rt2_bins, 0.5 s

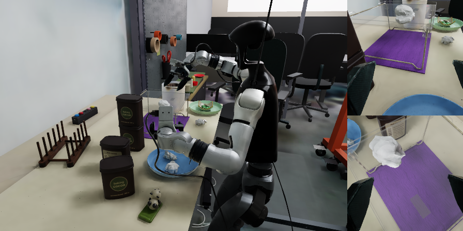R 362 -155 207, 41 66 -63, 86 -50 3, 85. L 286 108 140, 33 -93 -16, -94 -33 0, 85. Camera -10 859 506, 31 -87 -38, -94 -34 0

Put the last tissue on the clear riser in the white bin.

0 125 148 120 126 133 154 1 128 128 128 128 128 128 2
